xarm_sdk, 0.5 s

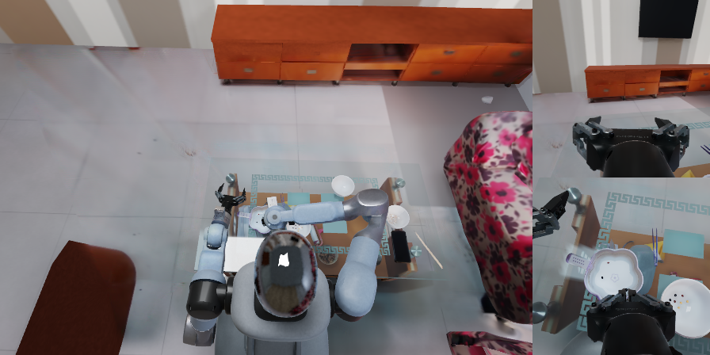R 379 24 82, 29 6 -96, 18 -98 0, 6. L 537 205 147, 95 -16 -28, -16 -99 0, 103. Camera -97 42 1384, 48 1 -88, 3 -100 1
right.set_servo_cartesian([378.6, 24.4, 82.4, -179.7, -17.0, 10.4])
right.set_gripper_position(47)
left.set_servo_cartesian([537.4, 204.8, 146.6, -179.1, -73.9, -10.3])
left.set_gripper_position(850)

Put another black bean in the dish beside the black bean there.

right.set_servo_cartesian([389.7, 70.5, 47.9, -179.8, -17.2, 10.0])
right.set_gripper_position(9)
